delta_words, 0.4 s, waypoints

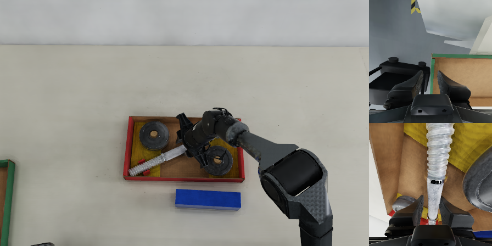R 8 887 330, -37 93 5, 43 22 -87, 35. L -614 844 -107, 6 100 1, -13 -1 99, 36. Camera 909, 1 91 42, 100 -1 0

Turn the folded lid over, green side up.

R right 14 up 68 near 5 ccw 1 tipright 1 open 1 L right 0 close 1
